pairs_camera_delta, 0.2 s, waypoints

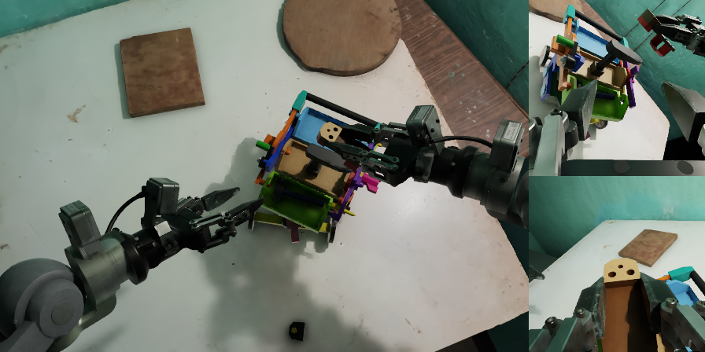R 105 -57 717, -84 -28 46, 50 -73 47, 32. L -27 30 698, 77 -39 51, 62 23 -76, 59. Camera 922, 0 -33 -94

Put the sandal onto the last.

R: position x=+7 y=+12 z=+16 rotation rx=+3.2 ry=+2.8 rz=-3.1 grip=-32 | L: grip=+1
